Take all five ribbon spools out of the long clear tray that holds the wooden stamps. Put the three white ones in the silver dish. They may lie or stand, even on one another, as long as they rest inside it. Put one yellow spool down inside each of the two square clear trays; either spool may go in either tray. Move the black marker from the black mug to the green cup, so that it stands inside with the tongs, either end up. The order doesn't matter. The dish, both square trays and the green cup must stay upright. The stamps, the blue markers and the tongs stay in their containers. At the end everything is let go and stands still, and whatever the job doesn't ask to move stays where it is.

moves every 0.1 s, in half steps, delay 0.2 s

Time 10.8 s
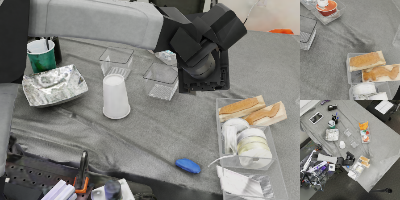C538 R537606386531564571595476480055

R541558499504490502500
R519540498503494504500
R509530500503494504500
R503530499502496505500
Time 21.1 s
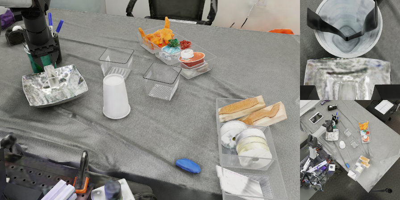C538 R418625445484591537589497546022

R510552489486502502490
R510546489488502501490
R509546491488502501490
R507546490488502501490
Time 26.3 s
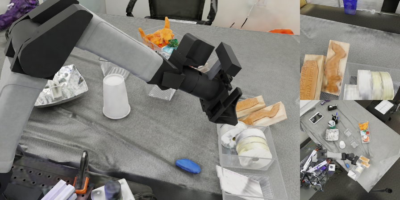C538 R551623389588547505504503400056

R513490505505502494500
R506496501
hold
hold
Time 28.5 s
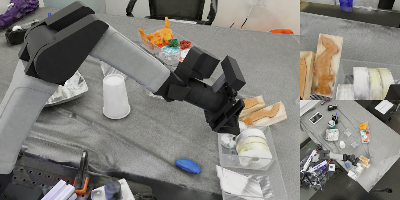C538 R553631387588548502501503400036

R492508503498498504489
R493506501
R493506501498498504471
R494506499498500504474
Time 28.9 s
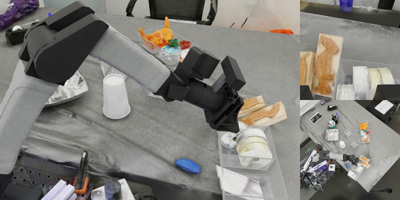C538 R553631387588548502501503400026

R495506497498500504477
R495506497498500504477
R496496498499500502477
R496486498500500500490
R501454498504500493490
R504424497506500488490
R506382496510500480490
R509340496514500473490
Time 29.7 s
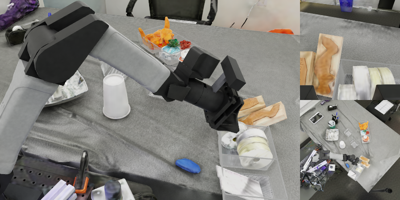C538 R553631387587548502501503400024

R487302504514494469490
R465282511515488467490
R414314528506474476490
R372358544495462488490
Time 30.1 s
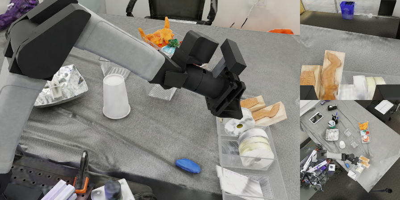C538 R553611386592540504501509400024

R337414565484448501490
R324450576476438508490
R320472572472432510490
R319480565469430511490
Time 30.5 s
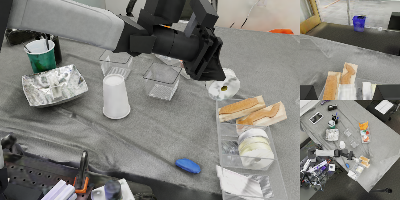C538 R532592395591536521520506402024

R320482563469424509490
R318486562467420508490
R319494560467418508490
R319500556465416507490
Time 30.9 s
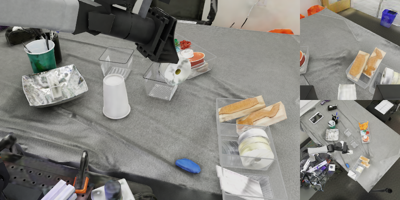C538 R506589406577545544552495415024

R322506553467416508490
R326502550468416506490
R330494552473416504490
R332478556479416502490
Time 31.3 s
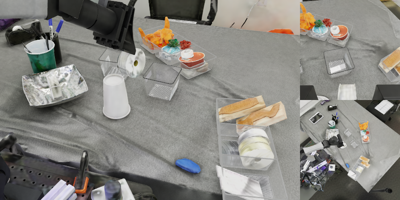C538 R478593416552561561582486444024

R334476561481416502490
R333486563480414503490
R330508564476416503490
R326522559473418504490
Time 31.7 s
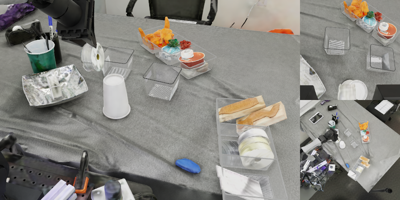C538 R452591426523569568597484484024

R330536555473424504490
R340542553475430505490
R369544545480446503490
R393544537485458503490
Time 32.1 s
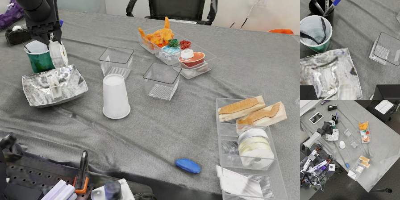C538 R425599436496581559596487525024

R426528525492470503490
R451512522498478504490
R470492519504486505490
R482482518509490505490
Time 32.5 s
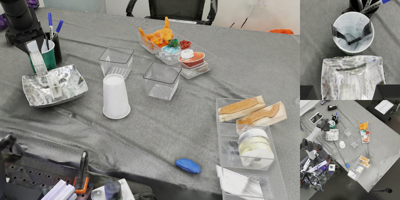C538 R412608440487587548591492541024

R485478517510490503490
R485478517510490503490
R485478517510490503490
R485478517509490505490
R486482515507492504490
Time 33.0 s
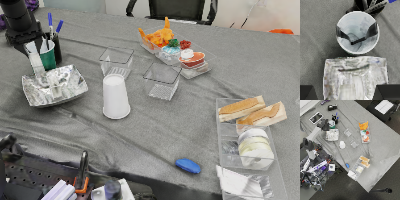C538 R411608440486587548590492542024

R490488511505494503490
R495496504
hold
hold
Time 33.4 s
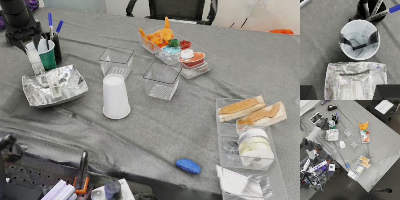C538 R410606442483585549589492545024

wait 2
R498512504498500499490
R494522504496500500490
R494552504487500498490
R496580503480500499490
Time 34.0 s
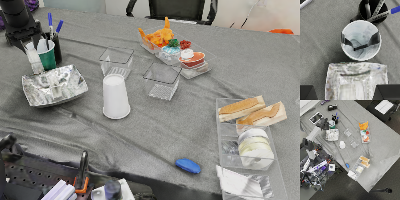C538 R409607442482585549589492545024

R500590500479502498490
R504584500479502498490
R505564498485502499490
R507552499487502498490
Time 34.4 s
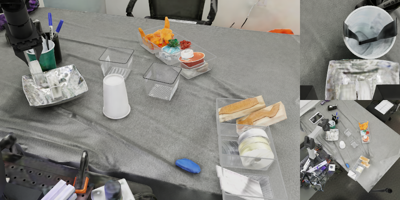C538 R409619441483591538588497547024

R507538499492504498490
R509530500494504499490
R508520502
R507514504
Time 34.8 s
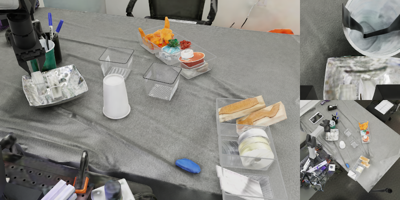C538 R409626440483593532588500547024

R505510503
R505508503
R507508504
R505508503
R505508503
R504506502
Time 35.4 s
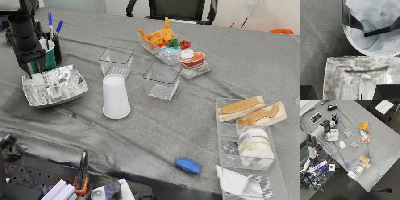C538 R409627440483593532588500547024

R502504501
hold
hold
hold
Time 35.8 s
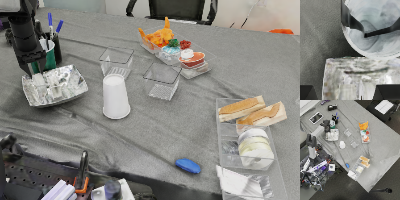C538 R409628441483593532588500547024

hold
R503500499500502500514
R503500499500500500510
R503500499500500500509
hold
R503490499503500499500
R502478501504500500500
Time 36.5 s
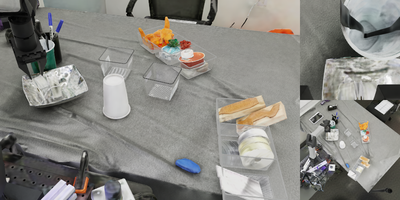C538 R409628441483593532589500546032

R500444504513500500500
R498412508522500500500
R517366502536506500500
R534326495547512501500
R583334470546530499491
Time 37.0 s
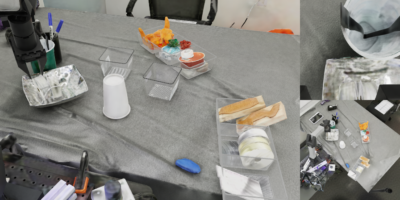C538 R409623441483592536589498546032

R628370451537546499491
R660426433523562498491
R672462424514570498500
R668480422513574497491
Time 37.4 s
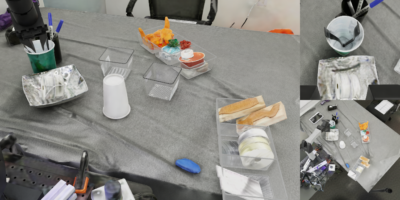C538 R425601436491581558596491527020

R663478424515574497500
R663474428518576496493
R662474430521578495500
R660480429520578492493
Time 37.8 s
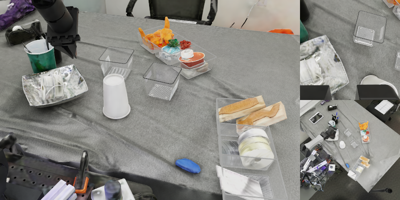C538 R453601424515580558599491487007

R659484426520578492500
R660486425518578491500
R663488426520580492500
R665496427518578491500
